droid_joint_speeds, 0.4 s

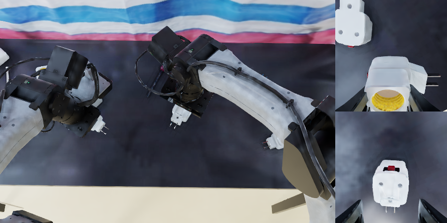R joints 44 121 104 -66 0 71, 312 -8 84, 7 7 -99, -46 -88 -10, 56. L joints -19 81 59 -55 0 16, 268 219 107, 22 -7 -97, -57 -82 -7, 36. Camera -7 13 855, 36 2 -93, 1 -100 -2

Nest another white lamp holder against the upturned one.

[-0.32, -0.78, -1.09, 0.37, 0.05, -1.07, 0.42, -0.46, 0.79, 0.84, -0.21, -0.01, 1.29, 1.00]
